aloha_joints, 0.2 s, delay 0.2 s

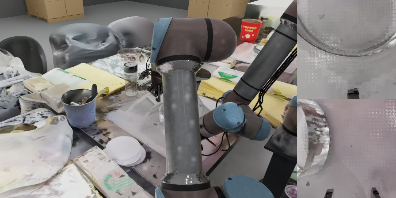R joints 136 -73 138 -176 -125 -26, 332 42 46, 61 -18 -77, -70 33 -63, 53. L joints 46 -49 76 -117 -90 -35, 616 -131 36, 0 0 -100, 15 99 0, 1. Camera -55 676 669, 58 -63 -52, -73 -68 1
[0.809, -0.849, 1.327, -2.038, -1.575, -0.605, 0.01, 2.370, -1.266, 2.415, -3.076, -2.176, -0.456, 0.61]

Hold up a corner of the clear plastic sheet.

[0.809, -0.849, 1.327, -2.037, -1.575, -0.605, 0.00, 2.375, -1.272, 2.407, -3.060, -2.179, -0.333, 0.06]
